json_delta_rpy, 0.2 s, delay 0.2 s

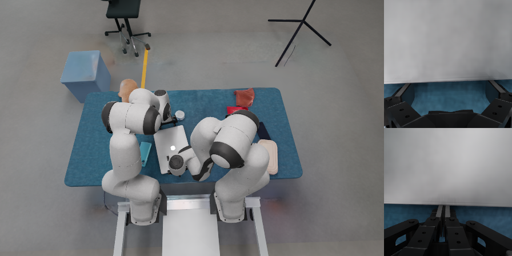R 142 55 26, 13 2 -99, 24 -97 1, 1. L 463 132 11, -16 -4 -99, -23 97 0, 85. Camera -189 -10 1253, 46 -2 -89, -3 -100 1

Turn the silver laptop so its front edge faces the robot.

{"right": {"position": {"x": 5.4, "y": 1.0, "z": 10.7}, "grip": 0.00}, "left": {"position": {"x": -4.8, "y": -1.0, "z": 8.1}}}
